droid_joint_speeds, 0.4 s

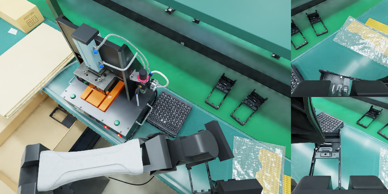R joints -31 80 56 -40 -47 -55, 304 -283 119, 63 47 -62, 58 -82 -3, 3. L joints -49 118 108 -33 -3 -4, 359 -193 162, 52 -51 -68, -70 -72 1, 4. Camera 202 -94 745, 37 22 -90, 51 -86 0

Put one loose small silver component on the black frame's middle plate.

[0.00, 0.00, 0.00, 0.00, 0.00, 0.00, 1.00, 0.00, 0.05, -0.01, 0.01, 0.00, 0.00, 1.00]
